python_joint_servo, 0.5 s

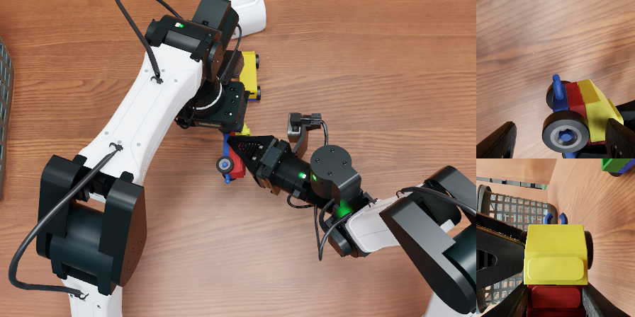R joints 32 110 28 67 -23 79, 326 38 110, 54 82 -20, -2 -22 -98, 31. L joints -21 117 100 -70 12 -10, 358 60 135, -3 -22 -97, -24 -95 22, 55. Camera 24 60 916, 33 -3 -94, -4 -100 2
right.servo_j([0.559, 1.919, 0.491, 1.168, -0.405, 1.374])
right.gripper.move(0.031)
left.servo_j([-0.370, 2.033, 1.743, -1.224, 0.210, -0.180])
left.gripper.move(0.055)

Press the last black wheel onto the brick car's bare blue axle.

right.servo_j([0.548, 1.893, 0.516, 1.097, -0.389, 1.331])
right.gripper.move(0.000)
left.servo_j([-0.324, 1.965, 1.831, -1.380, 0.199, -0.124])
left.gripper.move(0.056)
